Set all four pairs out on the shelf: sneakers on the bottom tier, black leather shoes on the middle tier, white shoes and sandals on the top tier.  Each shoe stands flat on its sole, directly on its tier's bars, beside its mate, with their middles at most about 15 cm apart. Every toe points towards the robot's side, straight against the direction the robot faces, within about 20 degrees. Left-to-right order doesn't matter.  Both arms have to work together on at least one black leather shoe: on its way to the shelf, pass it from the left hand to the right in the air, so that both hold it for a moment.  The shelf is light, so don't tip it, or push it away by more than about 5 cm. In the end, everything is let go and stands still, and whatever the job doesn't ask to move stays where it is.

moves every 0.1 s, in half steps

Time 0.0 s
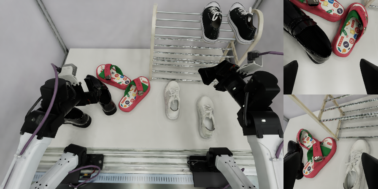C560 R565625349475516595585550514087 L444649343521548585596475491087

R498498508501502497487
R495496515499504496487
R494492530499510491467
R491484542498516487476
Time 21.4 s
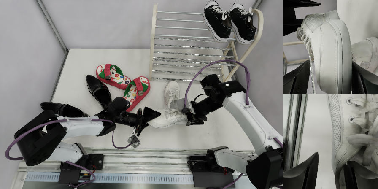C560 R548675317435575488484502599033 L518674320596520482479598497051

R502506499 L501486497506504494490
R503506498 L501484494507504493490
R503506498 L501484494507504493490
R503506498 L501484494507504493490
R506498498497500495500 L501484494506504494490
R510490501497500492500 L501484494506504494490
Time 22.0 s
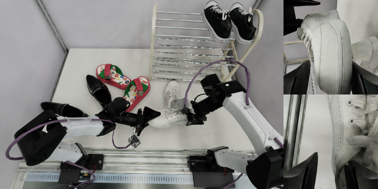C560 R547675318435575489484501599035 L518674321597520483480598497050

R517476501498500487500 L501488494506504494490
R523468499497500481500 L499490496505504497490
R528464496497500473500 L498494494
R532464491495502470500 L498498494
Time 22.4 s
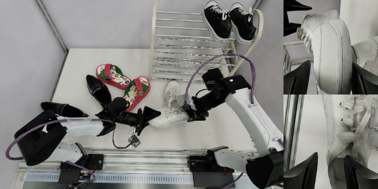C560 R548667320438578491482497598035 L519673320597518482482598499050

R533472488493502471500 L502496503501498502490
R536480486491504472500 L509494513499492503490
R532494486490504478500 L516488528499482506490
R526504488491504482500 L525482541501472509490
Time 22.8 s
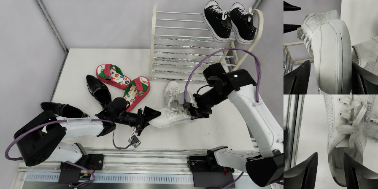C560 R550662319443582492482498598035 L519672320597518484481598500050

R521510488490504485500 L532464560501458509490
R518512491492504488500 L536448577503448508490
R516510495492504488500 L532430582503440505490
R514510496493504490500 L527422585502434506490
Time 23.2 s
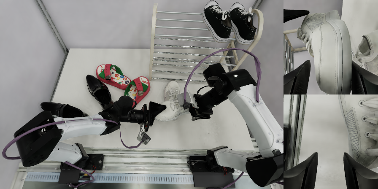C560 R551662319445583491483499598035 L525667326598521498479598501050

R512510497495504492500 L513440568501446504490
R512506497498506494500 L505432562498446501490
R514504496502510499500 L497426557497444499490
R511502495503510501500 L497428547497448499490
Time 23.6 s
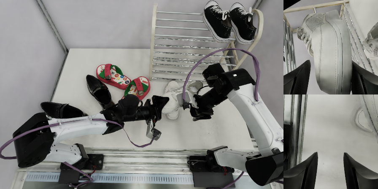C560 R552663319448585490485502599035 L528660332595524518476597498050

R514502493505516504506 L496404541500448493490
R516506492508520504506 L489394538503446491490
R517510493506522506505 L485400536501448490490
R516510499509524506507 L481392529502446489490
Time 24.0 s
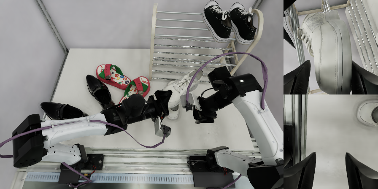C560 R554663316447584496492500600040 L530648333591522535478598496050

R517512503512528507507 L475390524501444487490
R515514505512530507505 L470394520502444489490
R515518509513536508506 L464386521506440487490
R516518513513542508506 L458384527506436487490
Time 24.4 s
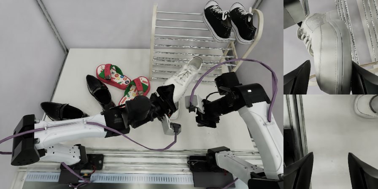C560 R557664315445583506506496600048 L530635332585518550482598495050

R514520517512536507505 L460406531504444488490
R512520526512542507506 L464416536505440489490
R512524533512546507506 L470434539506436494490
R513528542510554508508 L478446539504434499490
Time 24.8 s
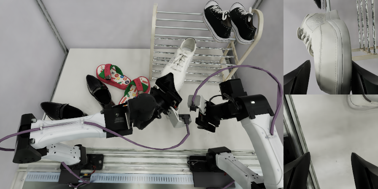C560 R560667315446582521527493596058 L528619335571509570490599498050

R513528549510558508505 L479448538506436498490
R511526560510560508506 L474450541504440495490
R508526567510562508500 L471450543504444492490
R503526574510562508500 L476458544503454491490
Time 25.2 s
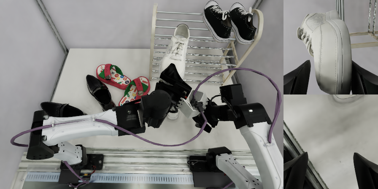C560 R562671320453580536553493585064 L528611339555504583494600499050

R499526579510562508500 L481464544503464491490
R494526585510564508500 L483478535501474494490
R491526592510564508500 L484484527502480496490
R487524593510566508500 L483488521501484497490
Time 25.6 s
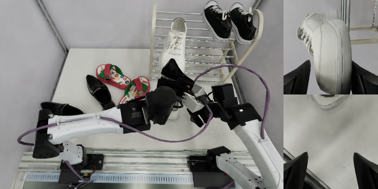C560 R560676328463580547573495568064 L528608341550502587496600500050

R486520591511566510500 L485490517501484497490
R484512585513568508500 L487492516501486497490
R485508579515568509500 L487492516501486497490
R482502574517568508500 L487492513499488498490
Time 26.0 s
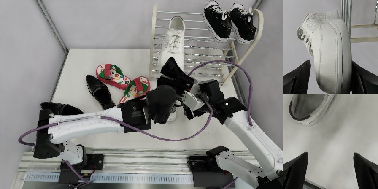C560 R557680336476581553589497546064 L527608343547501588497600500050

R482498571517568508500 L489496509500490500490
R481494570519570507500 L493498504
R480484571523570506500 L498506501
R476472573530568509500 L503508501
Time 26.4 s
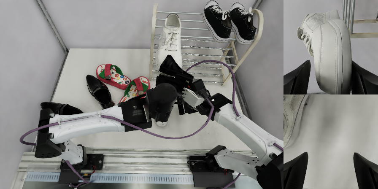C560 R553684341493582557598495520064 L525606344543500590498600500050

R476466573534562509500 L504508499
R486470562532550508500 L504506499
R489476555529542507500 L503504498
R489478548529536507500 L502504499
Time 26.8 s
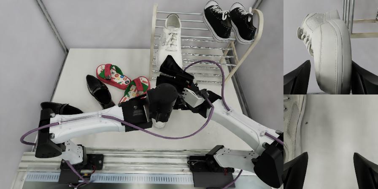C560 R551683345504578562600495500064 L526607344543501590498600500050

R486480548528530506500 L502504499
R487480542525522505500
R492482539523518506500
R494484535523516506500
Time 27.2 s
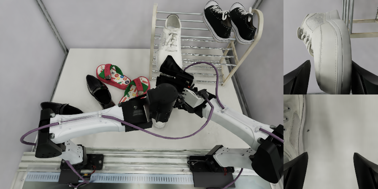C560 R549684347510575565599496490064 L526607344543501590497600500050

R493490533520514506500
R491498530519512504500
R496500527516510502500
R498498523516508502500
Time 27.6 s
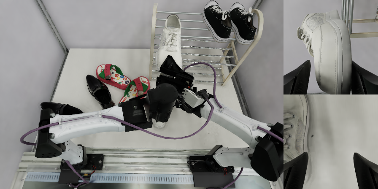C560 R548684349511573567599498486064 L526607344543501590497600500050

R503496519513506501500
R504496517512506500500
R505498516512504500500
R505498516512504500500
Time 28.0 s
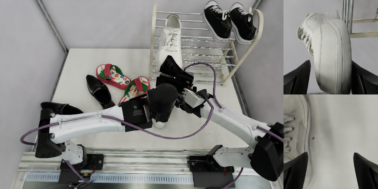C560 R548684350511572569599499485064 L526607344543501590497600500050

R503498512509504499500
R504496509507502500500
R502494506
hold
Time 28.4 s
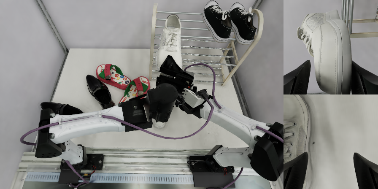C560 R548684351512569571599499483064 L526607344543501590497600500050

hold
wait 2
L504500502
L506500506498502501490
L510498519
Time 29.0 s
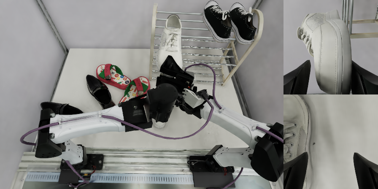C560 R548683352512569572599500483064 L526607344544502590497600500050

L515496531497502502490
L517492551
L516488564498504497490
R487504492496500501500 L512486576498506494490
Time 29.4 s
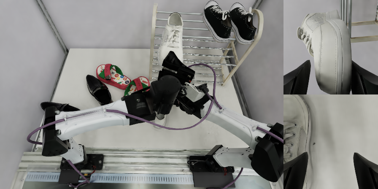C560 R548683351512569572599500483064 L528609352544504590493600499050

R473504484493500500500 L510484584498506494490
R476504485493500500500 L510482563500506493490
R462502479491502501495 L515480562500506493490
R455498479492504503495 L516482564500508493490
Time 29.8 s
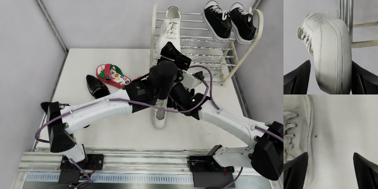C560 R545685348511571569599499486062 L528610363545506589492600497050

R448494479492504503495 L516478568502508492490
R441498469489506502491 L512478581502506492490
R441504462487510502491 L509480587502504492490
R441506457486510500494 L513476585502504492490
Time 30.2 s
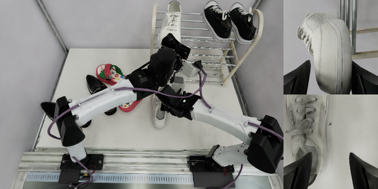C560 R535686343509575566599499488051 L530610377546507589493600496050

R463522465481510500495 L513478585503504491490
R486536478477512501495 L512480583503504491490
R500536488477512501500 L510478566503504491490
R499548496476510504500 L502480561504504492490
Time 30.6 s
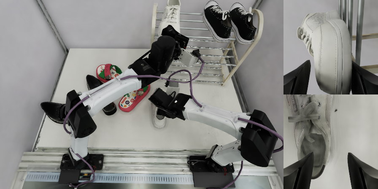C560 R532690339511580559599497485047 L531612390546508588493600495050

R498558501474506505500 L495482558504504492490
R496566505478504507500 L495488547506504491490
R494572506482502505500 L494494538506502491490
R494570502486500504500 L497502521508502490490
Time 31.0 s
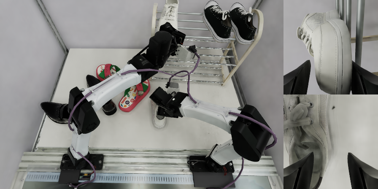C560 R533698339512585552598497482047 L530614397547508588493600494050

R492562503491498504500 L500514512506502491490
R491542504493498504460 L501520509506500491490
R492526505495498503460 L499522506503500493490
R493514504497498502466 L498520504502500496536
